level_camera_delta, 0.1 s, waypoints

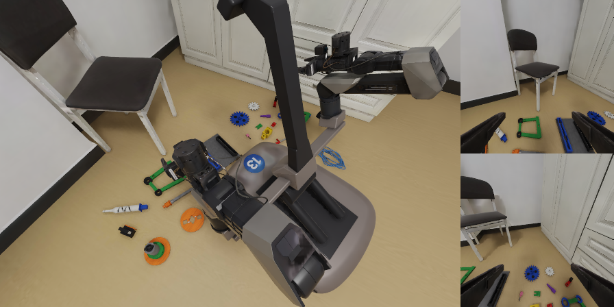R 309 507 778, -61 46 64, 72 -1 69, 96. L -156 500 320, -55 43 72, 78 -4 62, 96. Camera 1061, 0 85 53, 100 0 0

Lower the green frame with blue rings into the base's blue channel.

R495502506497500493500 L493503505493500497500
